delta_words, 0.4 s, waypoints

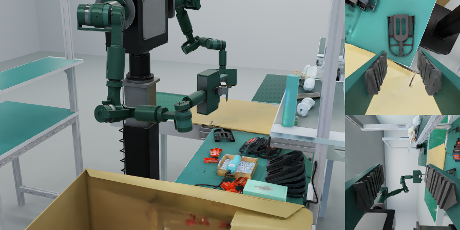R 199 433 1545, 56 -3 82, 1 100 3, 53. L 276 695 2164, 0 95 -30, -100 -1 -1, 41. Base. Camera 891, 0 34 94, 100 0 0

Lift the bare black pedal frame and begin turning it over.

R right 1 down 101 near 1 tipaway 0 close 2 L right 1 down 102 tipaway 0 close 2 B500500500
